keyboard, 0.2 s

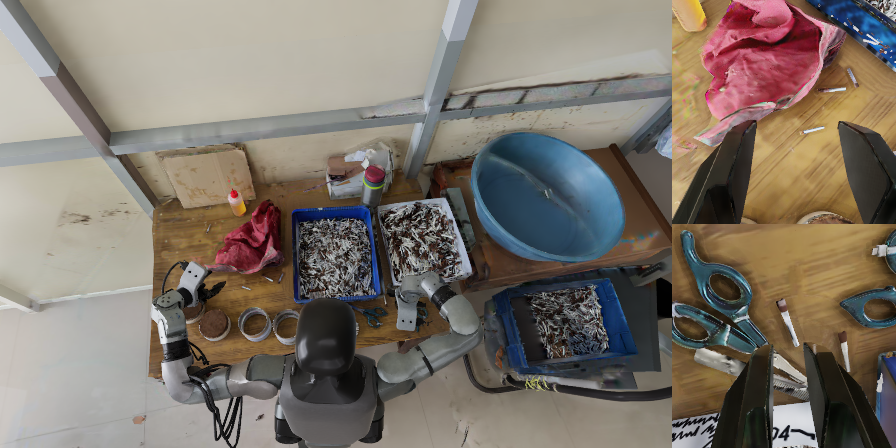R 216 1122 343, 1 100 0, -99 1 14, 15. L -305 1023 387, 48 58 66, 81 -1 -58, 47. Camera 1166, 2 88 48, 100 -2 0

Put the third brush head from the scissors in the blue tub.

-
